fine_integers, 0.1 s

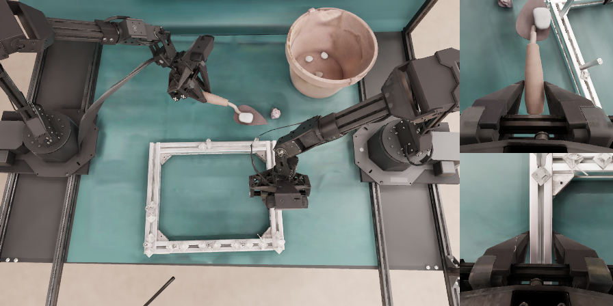R -166 -138 22, -52 -2 -85, -4 100 0, 30. L 125 59 92, -37 -59 -72, -93 28 24, 27. Camera -302 -6 895, 31 -1 -95, 2 -100 1
-16584,-13811,2237,543,-25908,139,2999,12540,5932,9204,15157,-18623,3116,2660

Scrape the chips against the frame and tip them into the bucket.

-16608,-13796,2236,565,-25893,144,0,12609,5865,9393,15124,-18632,3169,1620
